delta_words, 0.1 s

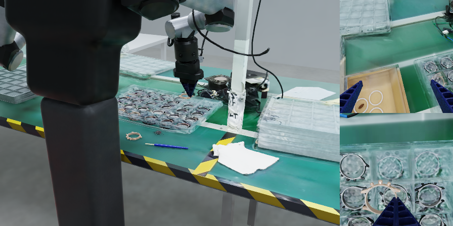R 83 460 1282, 13 97 22, 87 0 -50, 3. L -311 298 1461, 54 60 59, 74 0 -67, 103. Camera 524, 0 39 92, 100 0 0

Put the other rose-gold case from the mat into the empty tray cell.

R right 14 down 4 away 12 tipaway 0 close 3
